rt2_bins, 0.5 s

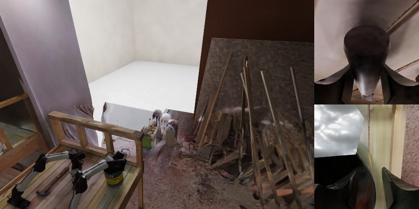R 488 -446 161, 62 2 -78, 1 -100 -2, 40. L 441 53 13, 1 0 -100, -61 80 0, 42. Camera -380 -1108 1363, 84 30 -45, 34 -94 0

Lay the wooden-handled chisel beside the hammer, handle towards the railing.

0 128 128 128 128 129 127 139 128 128 128 128 128 128 255
